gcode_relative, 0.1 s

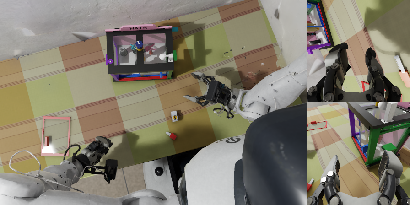R 324 20 165, 54 83 -14, 84 -54 0, 80. L 189 366 120, 29 -61 -74, -72 37 -59, 32. Camera 209 171 1185, 8 -1 -100, -25 -97 -1

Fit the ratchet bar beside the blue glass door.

T2 G91 G1 X-6.7 Y20.6 Z-8.6 A0.1 B6.2 C4.3 S32.8
